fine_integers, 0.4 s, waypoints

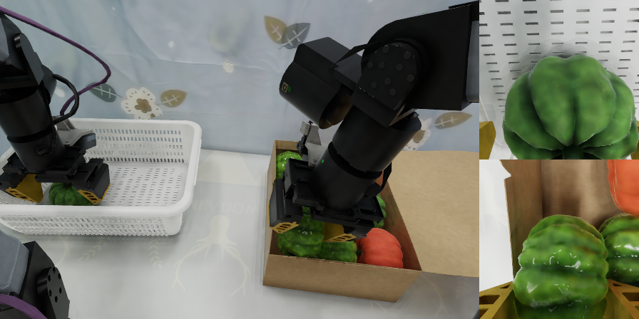R 150 -58 99, 2 20 -98, 4 -98 -20, 52. L 211 325 39, -3 -1 -100, 8 -100 1, 89. Camera -70 16 405, 75 5 -66, 9 -99 3
15036,-5764,9868,-29352,-521,-387,5170,21142,32471,3869,31277,1315,-489,8934

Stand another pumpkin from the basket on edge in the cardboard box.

15377,-5676,9171,-29046,-292,-716,6670,21938,32316,3386,31359,1318,-140,8771
